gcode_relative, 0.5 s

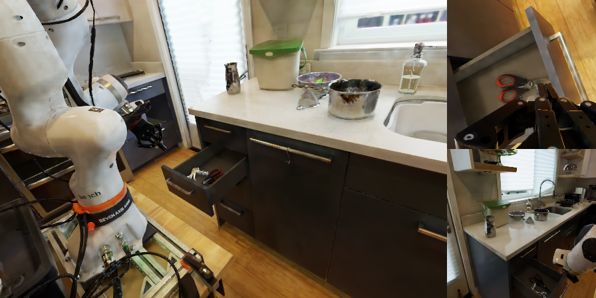R 296 176 -41, 32 -48 -82, -80 33 -50, 1. Camera -94 -567 377, 61 61 -51, 65 -75 -14

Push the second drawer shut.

G91 G1 X-22.3 Y45.1 Z-88.7 A-2.6 B5.6 C11.9 S1.4
